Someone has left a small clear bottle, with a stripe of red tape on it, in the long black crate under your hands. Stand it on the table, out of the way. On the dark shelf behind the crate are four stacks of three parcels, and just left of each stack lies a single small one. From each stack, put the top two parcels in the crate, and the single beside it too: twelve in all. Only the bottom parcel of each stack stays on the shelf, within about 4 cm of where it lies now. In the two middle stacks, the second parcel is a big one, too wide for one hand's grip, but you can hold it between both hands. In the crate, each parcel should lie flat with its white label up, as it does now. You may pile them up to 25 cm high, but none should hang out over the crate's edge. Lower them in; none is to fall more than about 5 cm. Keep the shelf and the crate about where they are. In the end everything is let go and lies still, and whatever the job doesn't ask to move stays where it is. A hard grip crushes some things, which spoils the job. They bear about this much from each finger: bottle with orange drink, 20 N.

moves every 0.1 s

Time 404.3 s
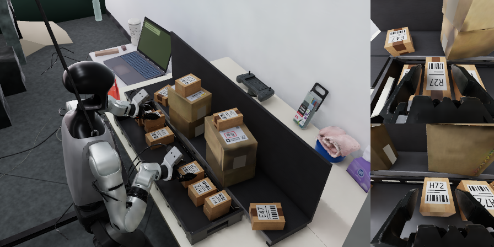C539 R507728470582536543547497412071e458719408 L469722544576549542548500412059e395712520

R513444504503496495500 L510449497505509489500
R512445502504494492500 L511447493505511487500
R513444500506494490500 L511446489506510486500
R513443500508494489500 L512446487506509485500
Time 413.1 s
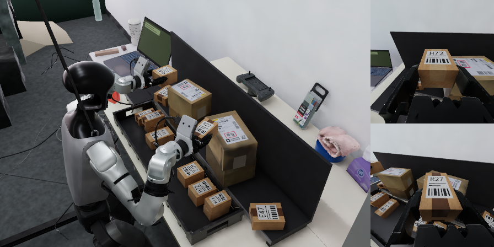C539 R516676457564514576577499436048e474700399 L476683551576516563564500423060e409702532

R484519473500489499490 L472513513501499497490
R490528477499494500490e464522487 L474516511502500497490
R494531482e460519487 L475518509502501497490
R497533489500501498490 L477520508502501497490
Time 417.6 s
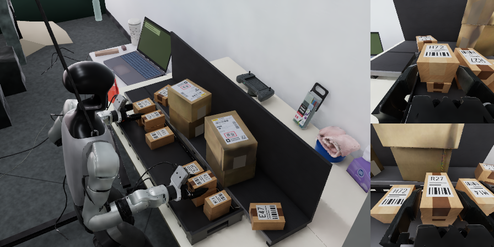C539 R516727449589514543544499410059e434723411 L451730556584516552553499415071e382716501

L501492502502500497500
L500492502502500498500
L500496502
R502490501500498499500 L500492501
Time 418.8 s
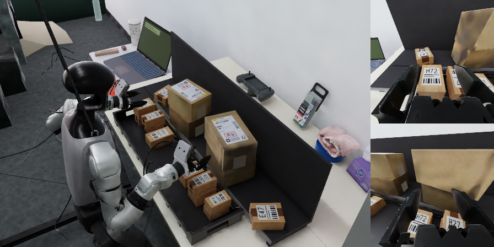C539 R516703466572503569569499428059e452723411 L456712554584522549550500414071e379709511

R486489535500488501500 L514483489497503504500
R486494534498490502500 L514485488498504503500
R487495535498491502500 L514487487499506502500
R486497535497493503500 L513488487500506501500
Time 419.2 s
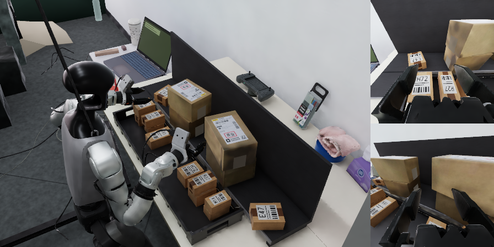C539 R513700478563505577577498437059e459722417 L461706550587525543544499410071e382706516

R486498535496494503500 L514488487500507500500
R486500535495495504500e519495525 L514487487500507499500
R487500535495495504500e518494527 L514487487500508499500
R488502533495496504500 L513489488500507499500
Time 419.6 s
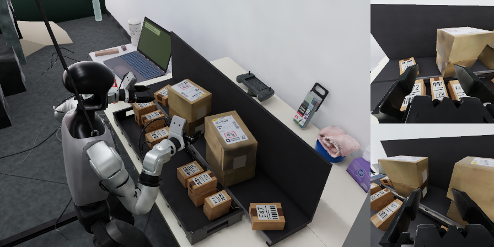C539 R509698490559510580581498441059e466721426 L466700545591523534535499406071e385705520

R490502529495497503500 L511492489500506499500
R492501523495498502500 L509494492500504500500
R495499519496499502500 L507495494501503500500
R496497515 L506497496
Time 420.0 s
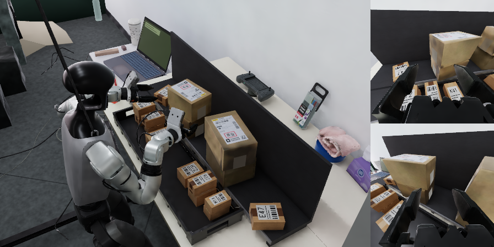C539 R506698498557515581582498443059e468719434 L470698541593521529529499404071e387704523

R497497513 L504498498
R498497510 L504498499500501500500
R498496510499499500500 L503499499
R499495509 L503499500
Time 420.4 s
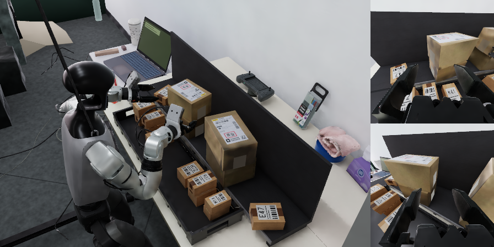C539 R505697501556517581582498443059e469718438 L471697540594521527528499404071e388704524

R498495510499499500500 L503498500e501494505
R498496509 L503498500500500500500e500493505
R499497506 L502498501
R500498503 L501500503
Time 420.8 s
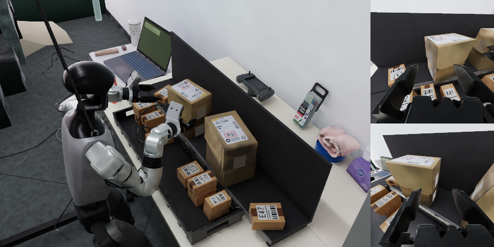C539 R505697503556518581582498443059e469717440 L472696539594521526527499404071e388703525

R500497503 L500500504
R500497503 L499500504
R500497502 L499500504
R500498501 L500499503
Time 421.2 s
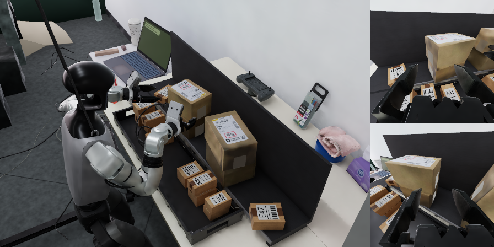C539 R505696504556518581582498444059e469717441 L472697539594521526527499404071e388703525

R499498501 L500499503
R500498501 L500499502
hold
hold
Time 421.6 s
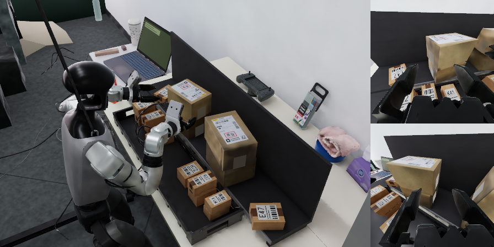C539 R505696504556517581583498444059e469717441 L472697540594521527528499404071e389703525

hold
hold
R501500501499500501460 L502500501500500500460
R503500503500500500460 L503500502500500500460
R505500506500500500460 L507501504500500501460
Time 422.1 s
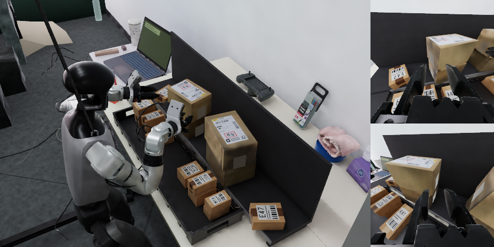C539 R506696505556518581583498444020e470716442 L473696540594520527528499404032e389702525

R506500508500500500473 L508501506500500501462
R508499509500500500488 L510502507500500501474
R508499510 L509503508500500501493
R508499510 L510502507
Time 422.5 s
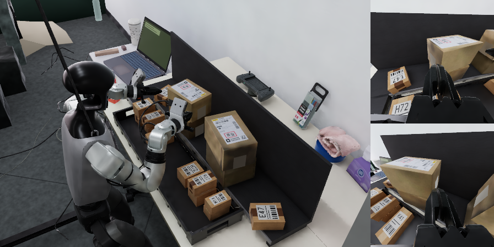C539 R508696508556519581582498443000e471715443 L476696542594521527527499404000e393702527

R508500509 L509502507
R512499513 L514502510
R516499517 L519502514
R520499520 L522502517
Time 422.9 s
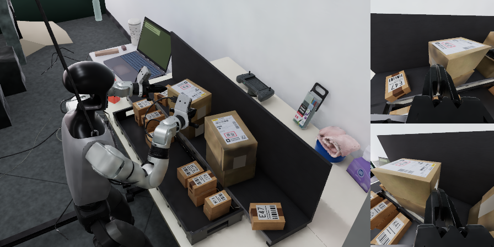C539 R513696513556518581583498444000e473712445 L482695546594520526527498404000e398701530

R521500520 L521505518
R521500520 L521505518
R521500519 L521504518
R511499515 L518504507
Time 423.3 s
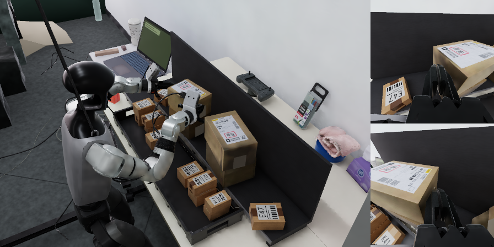C539 R520696519556519580582498443000e476708448 L489696552594521527527499404000e406701532

R501499511 L514505496
R494498509 L512503488
R493496509 L511501487
R494495507 L508499489
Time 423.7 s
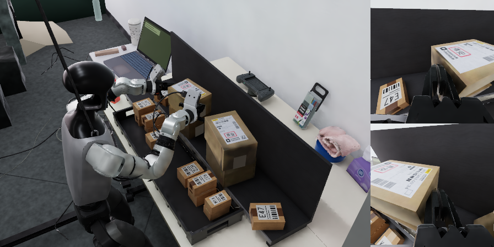C539 R520697521558520579581498441000e476707450 L493697551593522530531500405000e410701532

R493495506 L506499489500503500500
R493494506501497499500 L505499489500504500500
R493494506501497499500 L505499489499504500500
R492490506502497499500 L504495489499505499500
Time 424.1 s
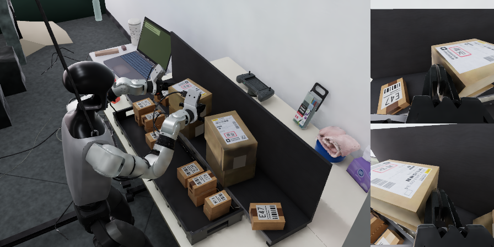C539 R521697521559520578580497440000e476706450 L493697551592522531532501405000e410701532

R492486506502497500500 L504490489499505499500
R492478506502496500500 L504482489499505499500
R492471506502496500500 L504474490499504498500
R491479506502496500500 L504479490499504498500
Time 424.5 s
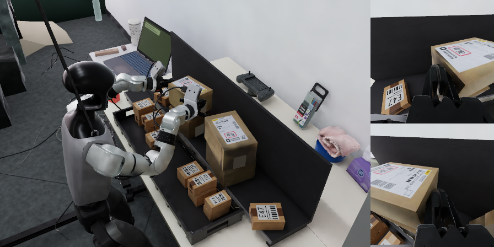C539 R521691521560519578580496440000e477704452 L493692551592523531532501405000e412699533

R491489505502496501500 L503489490499504498500
R491495506502496501500 L503494490499504498500
R491494506502496500500 L503493491500504498500
R491494506502496500500 L504494491499504498500
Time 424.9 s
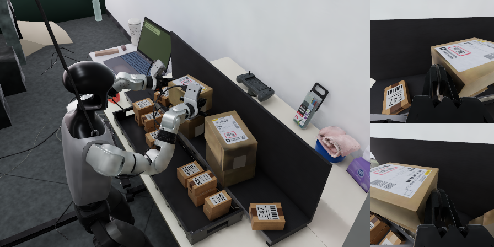C539 R521691521560520578580497440000e477703452 L493692551592523531532501405000e412699534

R491495506502496500500 L504494491499504498500
R491495506502496500500 L504494491499504498500
R492496506502496500500 L503496492499504498500
R492496506502496500500 L503497492499504498500
R492497506501496500500 L503496492499504498500
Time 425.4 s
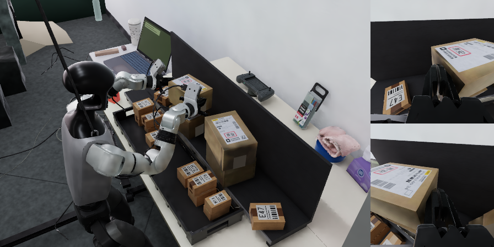C539 R521690521560519578580497440000e477703452 L493691551592523531532501405000e412698534

R492497506501496500500 L503497492499504498500
R492497506501496500500 L503497492499504499500
R492497505501496500500 L503497492500504499500
R492498505501496500500 L503498491499504499500
R492498505501496500500 L503498491499504499500
R492498505501496500500 L503498491499504499500
R492498506501496501500 L504498491499504499500
R492498506501496501500 L504498492499504499500
R487496502501496501500 L498496488500505499500
R481494498501495500500 L493494484499505499500
R472491490501491500500 L484490476499509498500
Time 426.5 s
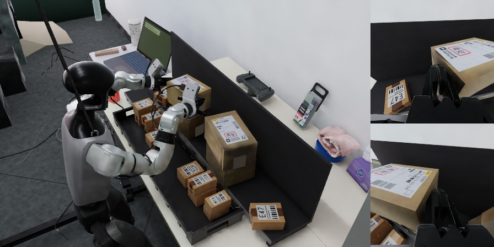C539 R519689519559518579581497441000e477704451 L491690549593523530531501405000e409698534

R466490485501487501500 L478488471499513498500
R464489481501483501500 L476486466499519498500
R464490479501479501500 L477483466500522498500
R463494478500476501500 L478486467500523498500
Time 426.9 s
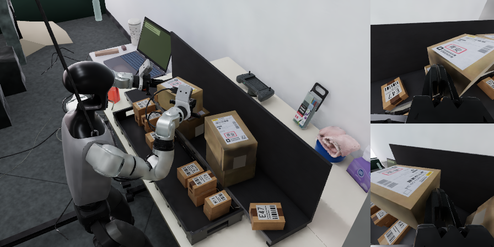C539 R510685512547518587588497453000e479706446 L482688540597524511511500401000e400696533

R463498477500475501500 L479489466500524497500
R466506476500477502500 L483497466500521497500
R469512476501479502500 L487503467501517497500
R473518477501485502500 L493511469501510497500
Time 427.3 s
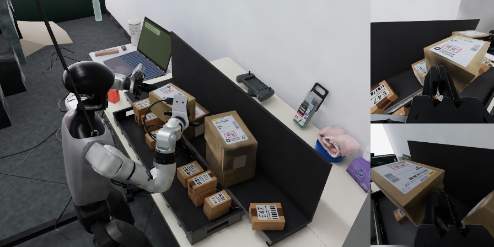C539 R504689502531520593595497469000e480709435 L476689531597523490491498400000e394698530

R477519478502490501500 L497517470501506498500
R480520479503498501500e482519466 L501523473501499499500
R482520480503502500500e476519468 L503528474501495500500
R484521482504507500500 L504531475501490500500
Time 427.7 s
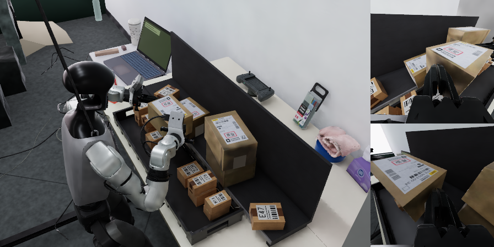C539 R501699492535522591594498465000e472716423 L476697523598520496496499400000e392705525

R487521484504510499500 L505533475500488501500
R491522484504512498500 L505535474500488501500
R492522485503512497500 L505537474500488501500
R493524487503509498500 L505538474500491501500
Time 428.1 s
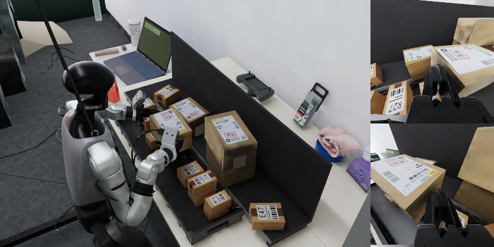C539 R500710484551522583585498448000e459721414 L478708518597520515516500401000e393714517

R494525489503507498500 L505538474500494501500e500514479
R495526492503502498500 L504536476e497508485
R493523496503497499500e484495481 L503533481
R491518500503494499500e490495486 L502528484
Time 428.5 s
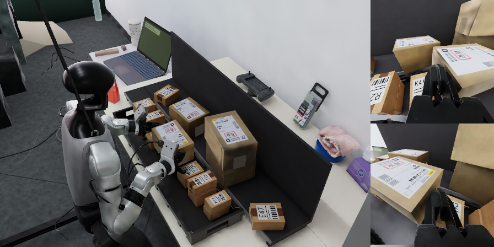C539 R501720479559520578580496440000e450721407 L479718513596520520521500402000e393718512

R490510503503494500500 L501520487
R489508504503494500500 L500518488499502502500
R488508504502494500500 L500517488499503502500
R488509504502494501500 L500517488499503502500
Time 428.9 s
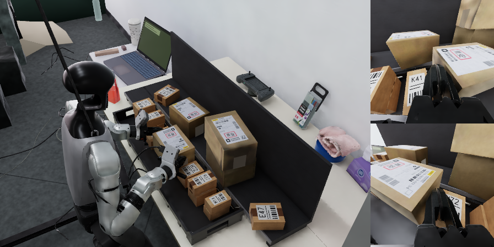C539 R502724478560520578580496440000e448721406 L480723512596520521521501402000e392718510

R488508505502494501500 L500515489499503501500
R488507505502494501500 L500514488499503501500
R487507504502494501500 L499514488499503501500
R487507504502494501500 L499513488499503501500
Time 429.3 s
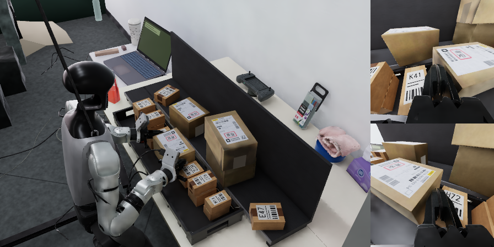C539 R502728477559520578580496440000e448721405 L480727511596520521521501402000e392719509

R487506505502494500500 L499512488498503501500
R488503505502494500500 L500509489498503501500
R487502505501494501500 L500506488499504502500
R487502504501494502500 L500505488499504502500
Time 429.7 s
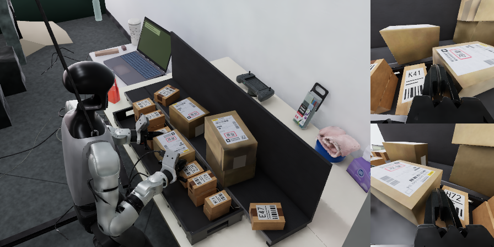C539 R502728477559518578580496440000e447721406 L480728511596520522522501402000e392719508

R487502504501494502500 L499505488499504502500
R487502504501494502500 L499505488499504501500
R487502504501494502500 L500504488499504501500
R486502504501494502500 L500505488499504501500
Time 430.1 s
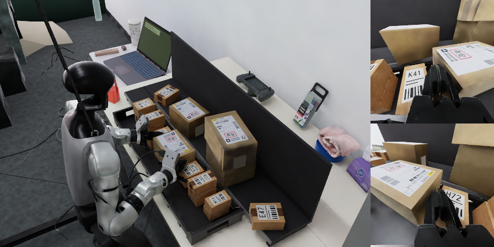C539 R502728477559518579580496441000e447721406 L480728511596520521522501402000e392719508

R486502504501494502500 L499505488499503502500
R487502504501494502500 L499505488499503502500
R487502505500494502500 L499505488499503502500
R487502505500494502500 L500505488498504501500
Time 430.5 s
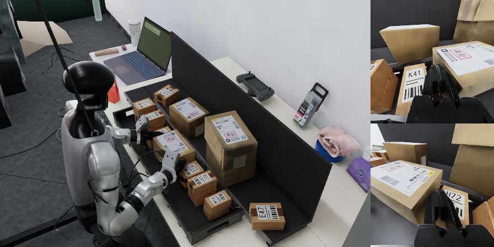C539 R502728477559518579580496441000e447721405 L480728511596520522522501402000e392719508

R487502505500495502500 L500505488498504501500
R487502504501495502500 L500505488498504501500
R487502505501494502500 L499505488499504502500
R487502505501494502500 L499505489499503502500
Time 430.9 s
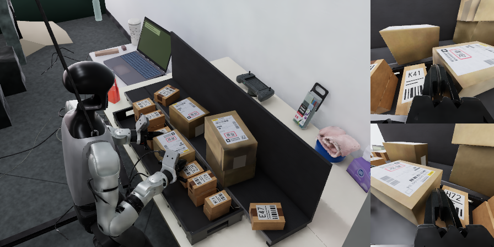C539 R502728477559518579580496440000e447721405 L480728511596519521522501402000e392719508

R489502501500494502500 L497505492499503502500
R490502498500494502500 L496505495498504502500
R492499495501495502500 L494502498498503501500
R496496492500496501500 L493498501498502501500
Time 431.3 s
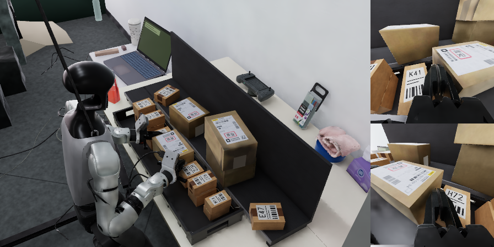C539 R501728477555518582583498444000e446720404 L479728512596520519519501402000e392718510

R496486479500500500500 L499483504499505502500
R495478467500504499500 L505468508500509502500
R506475460500509499500 L513467504500510503500
R517473461500510498500 L517473498499510504500
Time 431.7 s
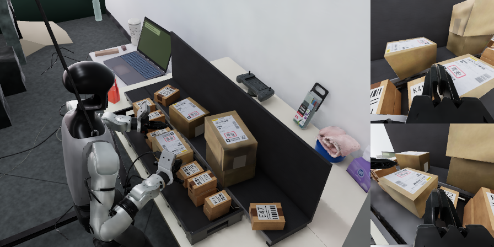C539 R500719469557514581582500443000e444716398 L483715513598519506506500400000e396715517

R528475464500511498500 L522480490499511504500
R532478465499511498500 L525485486499511504500
R535480467499512498500 L528488484499509503500
R536480468500512498500 L529491484499506502500
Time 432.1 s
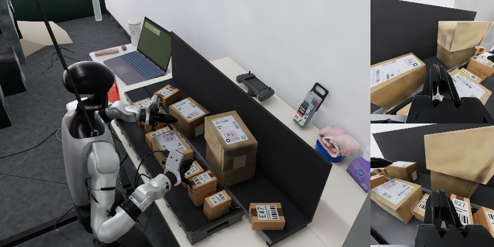C539 R509709460565510575576500435000e446714396 L493705506598516490490500401000e410714522

R537480468500511499500 L529491484500503500500
R538481467499511499500 L531490486500501499500
R536481468499510499500 L530490489500499499500
R532483470498509499500 L526493492500497499500
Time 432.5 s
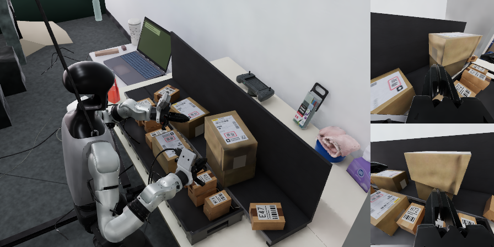C539 R520701452571506570570501429000e452712395 L504697498598511483483498401000e424713521

R527486473498508499500 L522496496501496500500
R518493479498506500500 L514501502502496500500
R516495482498505500500 L511503503502496501500
R516494483497505500500 L510502502501496501500
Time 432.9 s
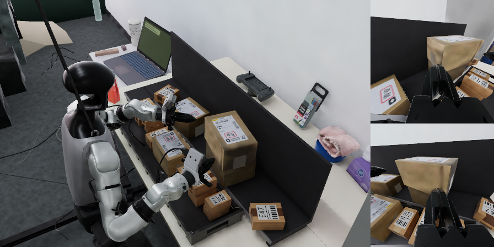C539 R525697448573504568568501427000e455710394 L508695496598509483484498401000e429713519

R516493483497505500500 L511499501501496500500
R514495483497505500500 L509501502502496501500
R513496484497504500500 L508503503502496501500
R512496485497504500500 L507503503502496501500
